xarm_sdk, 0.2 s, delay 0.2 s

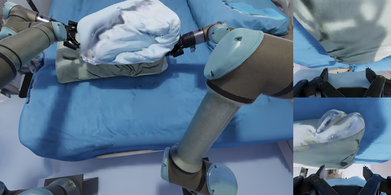R 672 -232 168, 9 87 -49, -100 8 -3, 86. L 716 180 204, -3 -88 -48, 99 -11 13, 87. Camera 84 -18 759, 43 -12 -89, -12 -99 7
right.set_servo_cartesian([672.0, -232.1, 168.3, -176.5, 60.7, -91.7])
right.set_gripper_position(839)
left.set_servo_cartesian([715.8, 179.8, 203.6, 165.0, 60.2, 70.6])
left.set_gripper_position(844)

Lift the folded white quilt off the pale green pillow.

right.set_servo_cartesian([647.3, -222.4, 169.5, -175.2, 61.2, -90.6])
right.set_gripper_position(838)
left.set_servo_cartesian([692.4, 187.8, 204.6, 163.2, 60.0, 69.2])
left.set_gripper_position(839)
